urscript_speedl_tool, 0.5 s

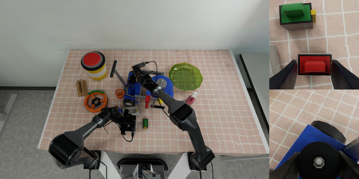R -15 843 543, -26 76 59, 91 0 41, 48. L -40 880 223, 42 91 -4, -12 1 -99, 45. Camera 947, -2 88 47, 100 2 0

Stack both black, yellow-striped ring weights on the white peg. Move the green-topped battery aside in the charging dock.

speedl(in_tool([0.001, 0.001, 0.001, 0.01, 0.00, 0.00]), a=5) # right
rq_move(85) # right
speedl(in_tool([0.000, 0.001, 0.001, 0.00, 0.00, 0.00]), a=5) # left
rq_move(140) # left
